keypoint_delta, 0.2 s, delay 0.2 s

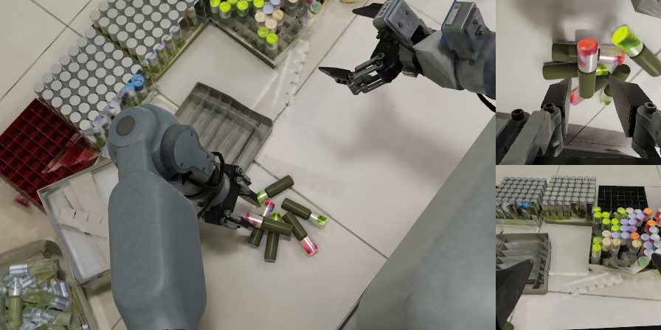R 126 876 423, -69 59 41, 50 -1 86, 101. L 8 1044 202, 44 89 -13, 28 0 96, 33. Camera 1108, 0 96 26, 100 0 0

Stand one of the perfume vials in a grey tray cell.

L500502500500499495502498503
